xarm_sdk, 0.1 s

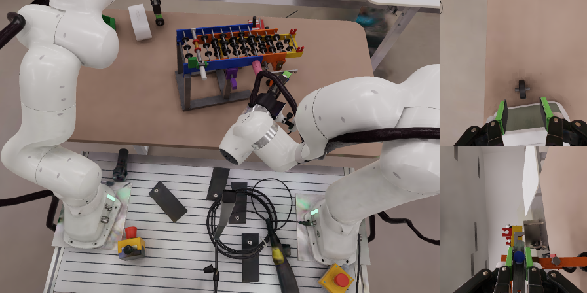R 370 -206 154, 87 -49 -8, -3 10 -99, 14. L 705 263 76, 0 0 -100, -97 -25 0, 46. Camera -258 -27 1010, 40 1 -92, 6 -100 1
right.set_servo_cartesian([370.3, -206.0, 154.1, -94.5, 3.9, -120.0])
right.set_gripper_position(144)
left.set_servo_cartesian([704.8, 263.5, 75.6, 179.9, 0.1, -75.8])
left.set_gripper_position(467)

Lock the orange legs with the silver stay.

right.set_servo_cartesian([373.2, -204.0, 154.2, -94.2, 4.0, -119.9])
right.set_gripper_position(0)
left.set_servo_cartesian([704.7, 263.5, 75.6, 179.8, 0.1, -75.7])
left.set_gripper_position(465)
